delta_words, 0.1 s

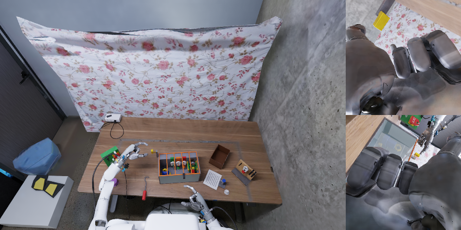R 49 1195 344, -99 1 17, -17 -13 -98, 94, tips -65 -110 234, -63 -222 232, -22 -137 133, -3 -139 130, 16 -145 125. L -200 1085 614, 94 34 6, -6 0 100, 60, tips -82 129 222, -82 200 222, -35 144 124, -15 144 123, 4 153 118. Camera 1332, -1 76 65, 100 2 0

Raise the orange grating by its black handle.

R left 8 down 5 away 26i500500500 L tipaway 0 close 17t504508500i503492500
